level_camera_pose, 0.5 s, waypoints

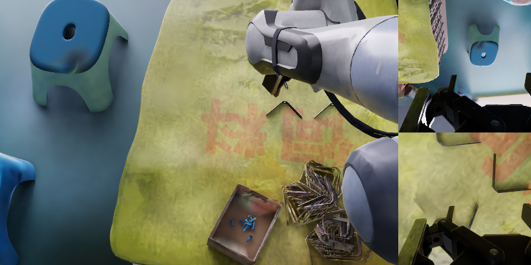R 193 910 548, -2 100 -1, -80 -2 -60, 87. L -337 556 304, 4 88 48, -100 1 8, 88. Camera 950, 0 90 43, 100 0 0
R548728387498600499420498440087 L416639326504588548400501508088

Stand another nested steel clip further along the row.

R551733399500600500454500411088
